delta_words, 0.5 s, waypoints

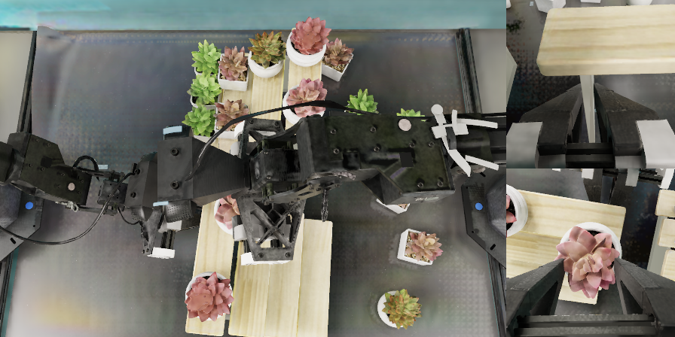R -2 537 118, -31 95 -2, -6 0 100, 41. L -42 690 137, 92 39 -9, -10 0 -99, 7. Camera 811, 2 96 29, 100 -2 0

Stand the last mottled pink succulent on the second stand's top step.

R left 23 down 15 near 9 tipleft 1 close 41 L right 0 tipaway 0 close 7
